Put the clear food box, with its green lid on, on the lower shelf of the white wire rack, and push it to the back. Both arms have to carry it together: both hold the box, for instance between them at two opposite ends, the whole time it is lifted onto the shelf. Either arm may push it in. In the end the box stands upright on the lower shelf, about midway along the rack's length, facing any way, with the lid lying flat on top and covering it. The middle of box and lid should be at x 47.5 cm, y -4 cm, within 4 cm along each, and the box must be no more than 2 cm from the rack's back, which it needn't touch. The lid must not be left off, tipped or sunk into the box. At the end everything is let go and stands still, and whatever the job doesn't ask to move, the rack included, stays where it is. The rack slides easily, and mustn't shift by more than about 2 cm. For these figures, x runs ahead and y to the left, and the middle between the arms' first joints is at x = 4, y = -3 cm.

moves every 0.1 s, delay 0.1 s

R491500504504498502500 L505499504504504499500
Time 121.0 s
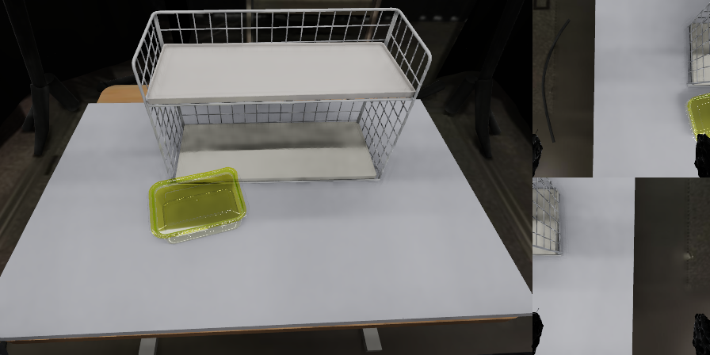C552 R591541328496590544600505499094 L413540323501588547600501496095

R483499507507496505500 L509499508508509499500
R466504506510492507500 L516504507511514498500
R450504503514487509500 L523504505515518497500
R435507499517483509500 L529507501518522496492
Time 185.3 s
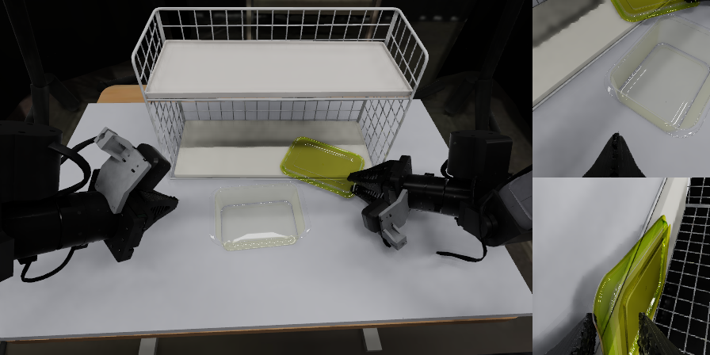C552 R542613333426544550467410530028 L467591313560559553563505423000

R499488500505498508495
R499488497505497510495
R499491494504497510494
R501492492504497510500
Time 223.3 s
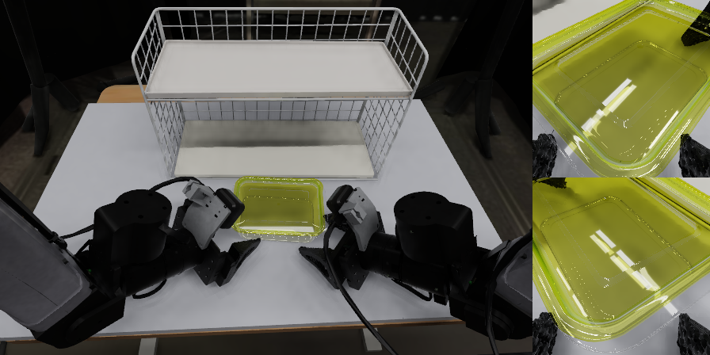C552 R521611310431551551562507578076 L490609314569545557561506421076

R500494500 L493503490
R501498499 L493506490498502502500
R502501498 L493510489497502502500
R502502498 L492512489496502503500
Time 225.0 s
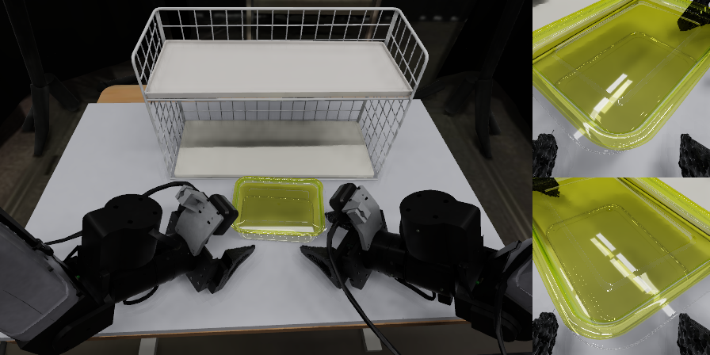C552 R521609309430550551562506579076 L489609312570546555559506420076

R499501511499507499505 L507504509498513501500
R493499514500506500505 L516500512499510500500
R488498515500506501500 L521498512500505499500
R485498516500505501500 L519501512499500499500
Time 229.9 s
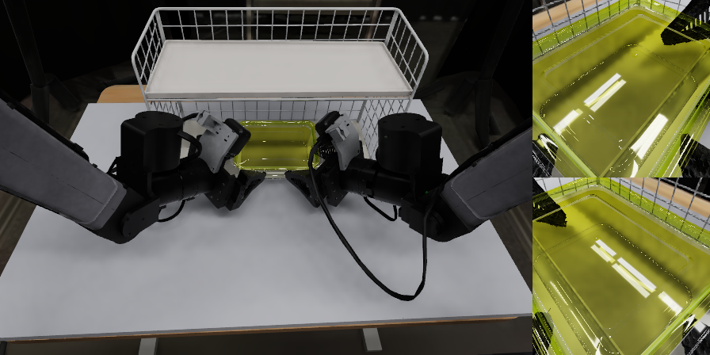C552 R517601341429540558565504576081 L493601343569541559562507422076

R496511490498492500500 L504512493498506500500
R496513488497492499500 L504514492497506500500
R496513488497492499500 L504514492497507500500
R496513488497492499500 L504514492497507500500
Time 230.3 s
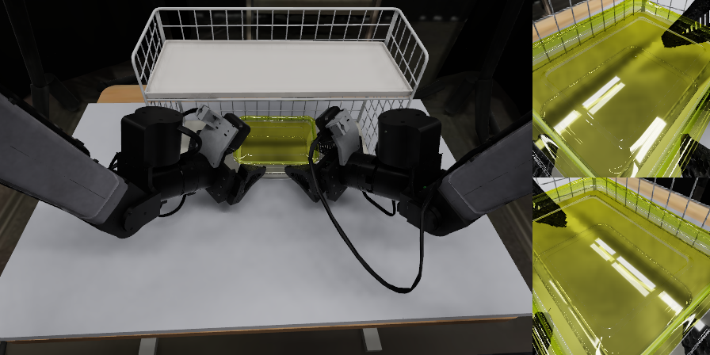C552 R517601343429540558565504576081 L493601344570541559562507422076

R495511488497493500500 L504511492498506500500
R495506490498494501500 L505503494500504500500
R495502491499494501500 L504499496501503499500
R495501491499495501500 L504498496501503499500
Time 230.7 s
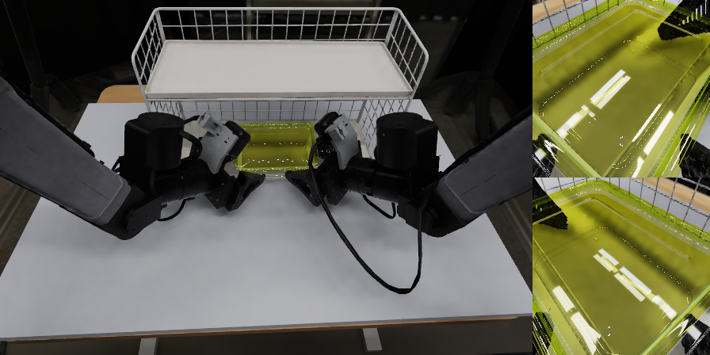C552 R517604342428542556563505577081 L493605343571543556560505420076

R495501491499495501500 L504498496501503499500
R495501491499495501500 L504498496501503499500
R495501491499495501500 L504498496501503499500
R495501491499495501500 L504498496501503499500
R495501491499495501500 L504498496501503499500
R495501491499495501500 L504498497501503499500
R495501491499495501500 L504498496501503499500
R495501491499495501500 L504498496501503499500
R496502495500498502500 L503499501502500498505
R497503499501501503500 L501499505503497497505
R499505504501505503500 L499502510503493497505
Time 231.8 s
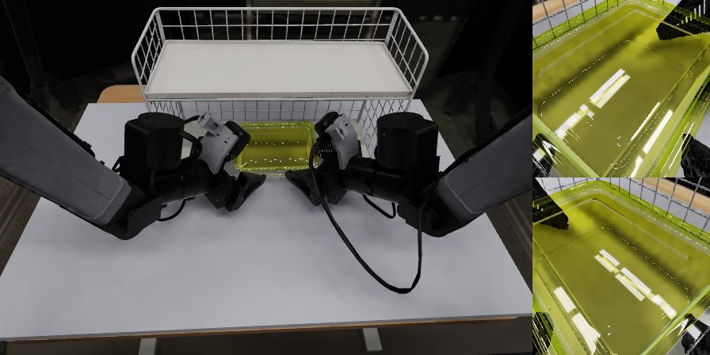C552 R517604342428541556563505577081 L493605343571543556560505420079

R502506508501509504500 L497502514503489497500
R504503512500513504505 L494500518503485496500
R507503515500517504505 L491499521503481497500
R509502518500520503505 L487498524503478497505
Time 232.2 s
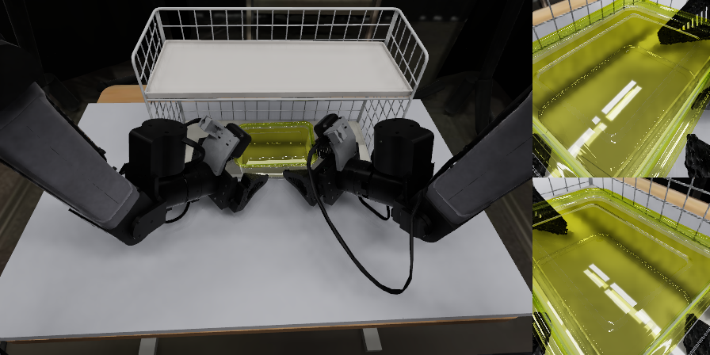C552 R516605344429537560566505575084 L493606345570539560563506423083

R513503521500522503500 L484498526502476497505
R516504523499524502500 L481498528502474498505
R520506524499525502500 L478499529502473498500
R523508525498526501500 L475501528502473498500
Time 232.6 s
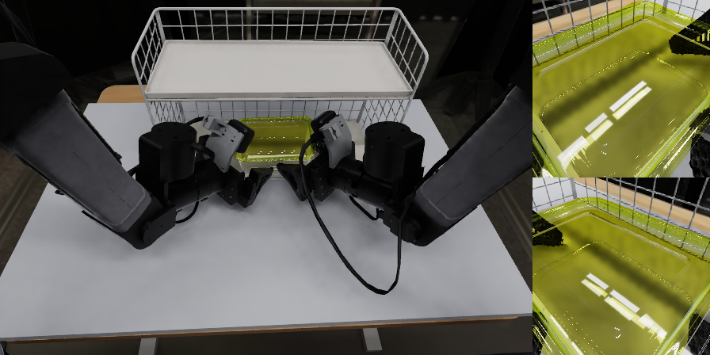C552 R515604347434533567572505569088 L494605349564536568572505430089

R526508526499527501500 L473504526501473499500
R527509523498526500505 L472504525501474500500
R527510521498525499505 L472504524500475500500
R525512516497521498500 L473506520500478501500
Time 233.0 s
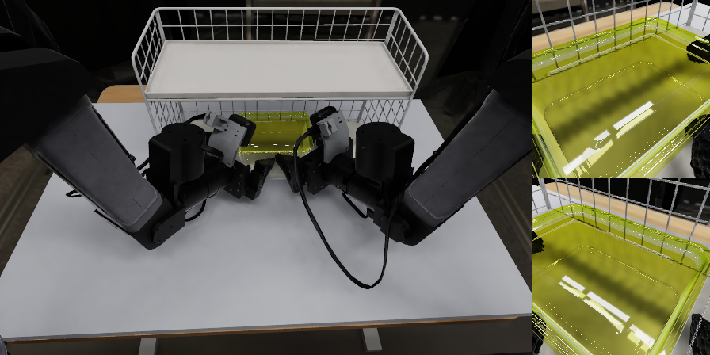C552 R515603352442530575580505560091 L494605352557533576579506439090

R523514512496518498500 L474507516499481502500
R522514508496515498500 L475508513499483502500
R522514507495514498500 L475508511498484502500
R522514507495514498500 L475508511498484502500
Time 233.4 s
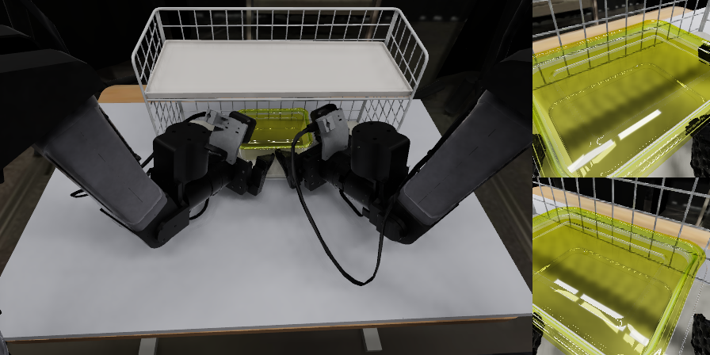C552 R516603354445529578583505556092 L493605354553532578581506442090

R522514507495514498500 L476508511498485502500
R521514506496513497500 L476508510498485502500
R520513506496512496500 L476508510498486502500
R519512506497511496500 L477507509499487502500
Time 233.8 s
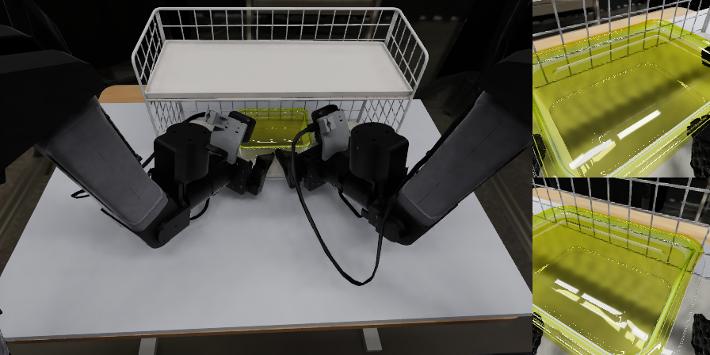C552 R516603354446529579584507554093 L493605354553532579582505443090

R517510505498509496500 L480506508499488503500
R514507504499507496500 L483505506499490503500
R511506502499505497500 L487504504500493503500
R508504501499503498500 L490504502499496502500
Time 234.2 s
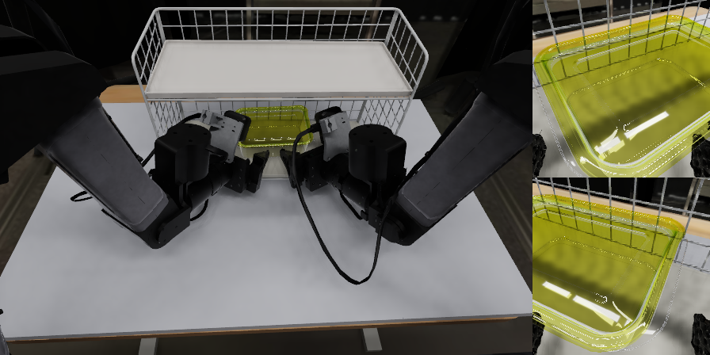C552 R519605355452532582587507548093 L490606355547533582586505449090

R505503500 L494504500
R503502499 L496504499
L496504499
L497504499
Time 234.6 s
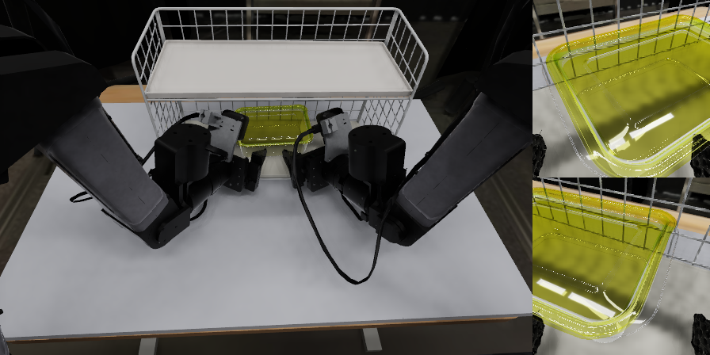C552 R520606355455533583589506546093 L489606356544533584588506452090

L497504498
L499504498
R499499500 L500503497
R499499500 L500502498
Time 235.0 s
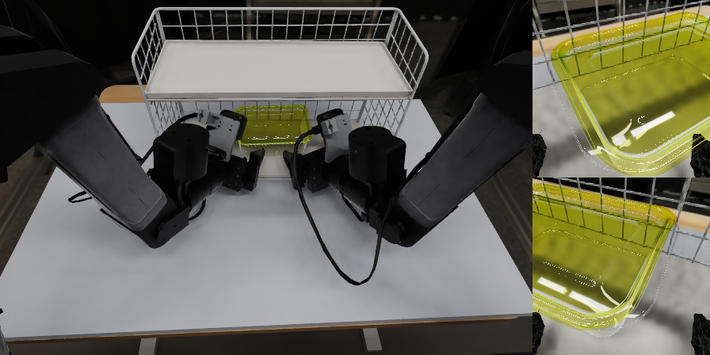C552 R520607355455534583589506546093 L488606356543533584588506453090

L501501498
R499499499
R499499500 L501499499
L501498500
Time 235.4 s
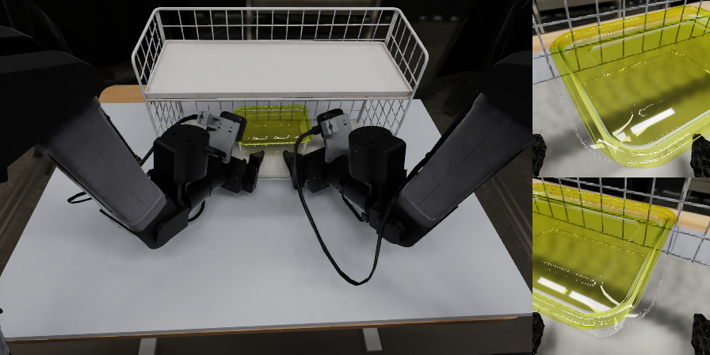C552 R520607355455534583589506546093 L488607356543535584588506453090

R499498500 L502498500
L502498500
R499498500 L501498500
L501498500
L501498500
R500494494502501502500 L500494494502499499500
R502490488503502503500 L499490488504498498500
R502491471502498502500 L501491471502502499500
R499489459501493501500 L504487459502506499500
R506498448496490497500 L497495448497510502500
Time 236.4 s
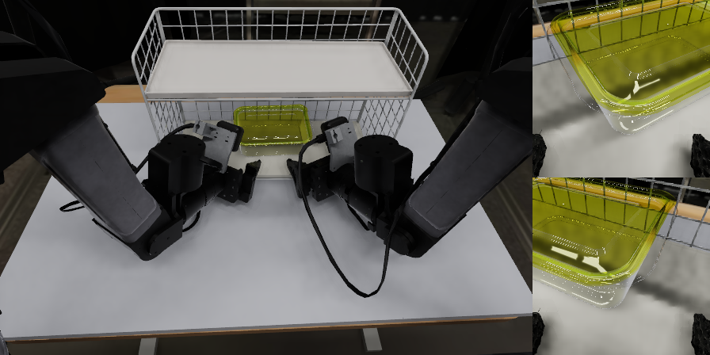C552 R522608351455535582589505546093 L486609352542536583588507452090

R513506445492488493500 L489503445493511505500
R520502444490487492500 L481499445491513506500
R523499442487484491500 L479495444489515507500
R518480459493488496500 L483478460494512503500
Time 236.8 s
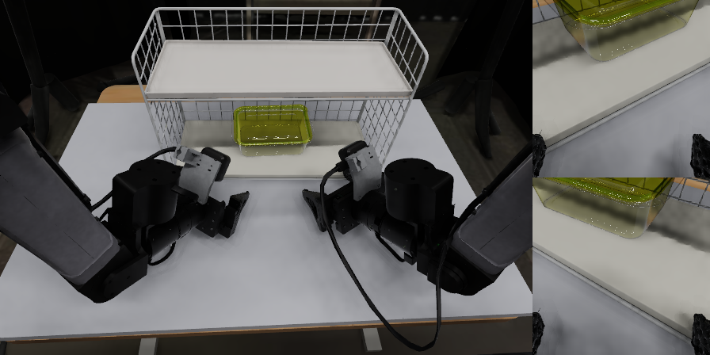C552 R528608332450544574584504554093 L481608333548545575582507443090

R513465477499492501500 L486465477499508499500
R507479488499495500500 L494478488499505500500
R505499490496496497500 L497497490496504502500
R502515490493497495500 L500513490494504504500
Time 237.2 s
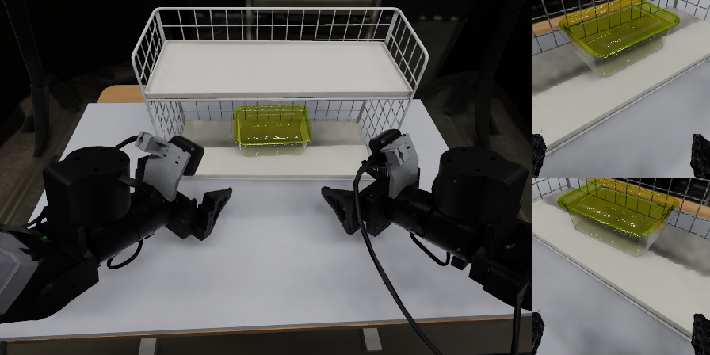C552 R532595326443539573580506559093 L476596327553541574579506440090

R502513493495498496500 L501511493495503503500
R500506496498498498500 L501504496498503502500
R500503497 L501502497
R500501498 L501500499
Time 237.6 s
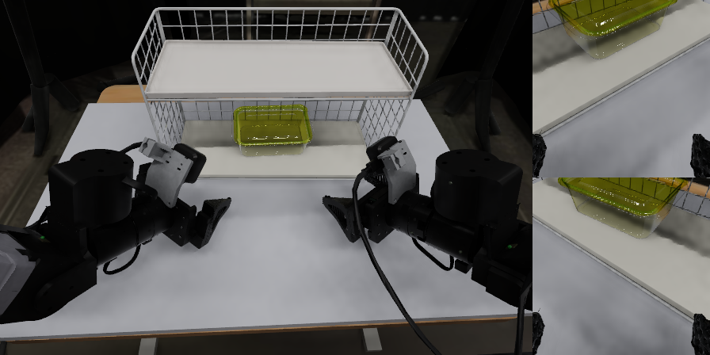C552 R533598324444545569580506560093 L476599325553546571578505438090

L502497500
L501496501
R500498500 L501496501
R500497501 L501496501
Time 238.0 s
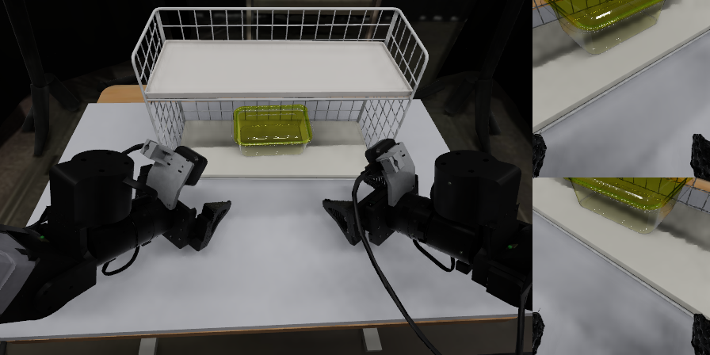C552 R533599324443546568579506561093 L476600325554548569577506436090

R500497501 L501496502
R500497501 L501497502
R499497501 L501497502
R499498501 L501497501
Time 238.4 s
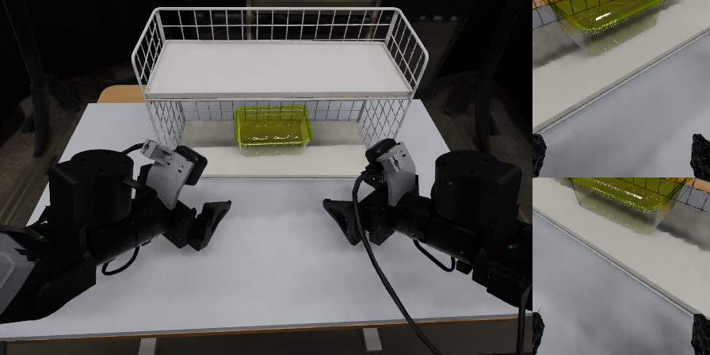C552 R533599324443546568579506561093 L476600325554548569577506436090

L501497501
L501497501
L500498501
hold
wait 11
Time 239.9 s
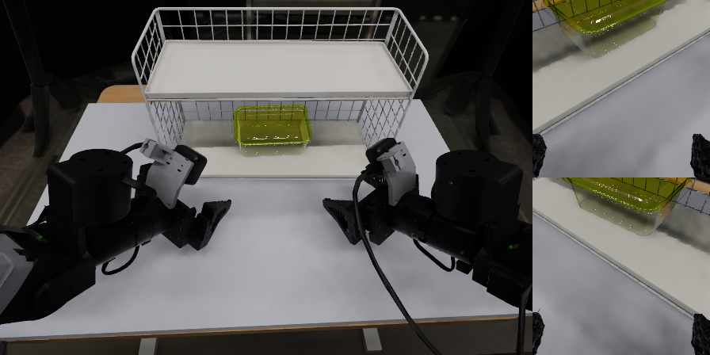C552 R533599324443546568579506562093 L476599325554547569577506436090

done
